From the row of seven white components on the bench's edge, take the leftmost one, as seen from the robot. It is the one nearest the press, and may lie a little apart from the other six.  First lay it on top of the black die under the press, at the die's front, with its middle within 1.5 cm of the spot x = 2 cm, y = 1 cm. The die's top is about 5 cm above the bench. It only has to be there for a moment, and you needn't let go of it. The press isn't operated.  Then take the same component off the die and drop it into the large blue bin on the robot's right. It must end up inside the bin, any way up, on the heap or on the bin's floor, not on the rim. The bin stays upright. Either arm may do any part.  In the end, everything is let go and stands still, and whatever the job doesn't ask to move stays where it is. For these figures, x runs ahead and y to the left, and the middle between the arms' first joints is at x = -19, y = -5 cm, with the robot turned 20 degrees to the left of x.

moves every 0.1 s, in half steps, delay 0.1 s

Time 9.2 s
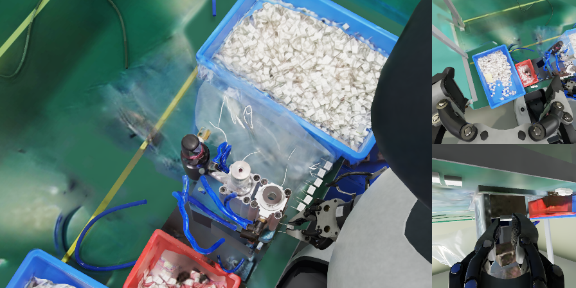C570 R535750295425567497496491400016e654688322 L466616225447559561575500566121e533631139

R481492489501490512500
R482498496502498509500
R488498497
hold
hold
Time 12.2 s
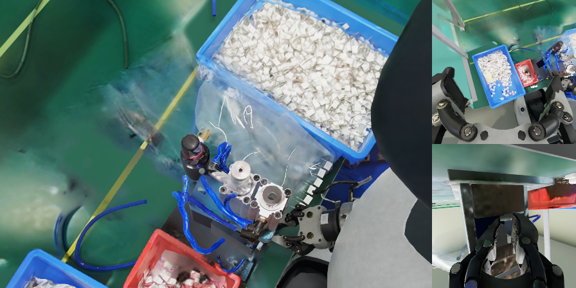C570 R525750293418557500494492400016e650692318 L466616225447559561575500566121e533631139

R516494501500498500500
R530492502499494498500
R541492504499490496500
R557498514496490485500
R568504526490492477500
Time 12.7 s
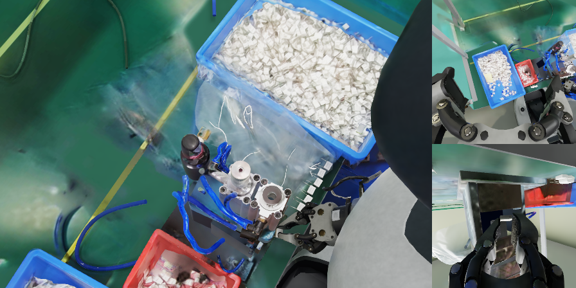C570 R532749294420559496498490400016e654687324 L466616225447559561575500566121e533631139

R576494542484490477500
R580482552481488479500
R572468563483488485500e520392598
R560458567483488491500e506376602
R551454572485490494500
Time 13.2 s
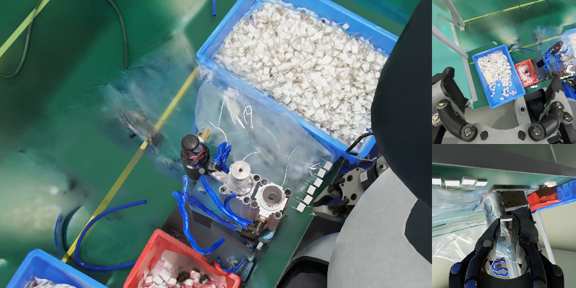C570 R549745306431569478503472404016e661667342 L466616225447559561575500566121e533631139

R546454573489490496500
R545462574495492494500
R544468583501496492500e553458416
R539478593511504489500e552486401
R532484604518510491500
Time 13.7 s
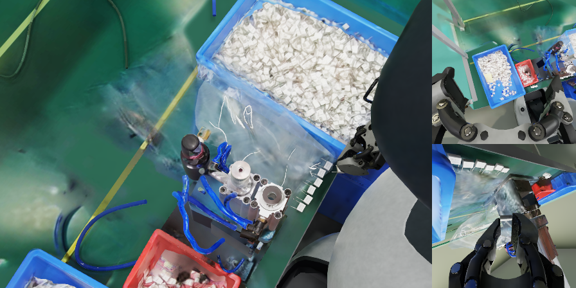C570 R560735324437571468508466406016e665646345 L466616225447559561575500566121e533631139

R529494599524506489500
R530510598528506484500e512520463
R521518592525504483500e502540480
R505520592522504486500
R494518578515500491500
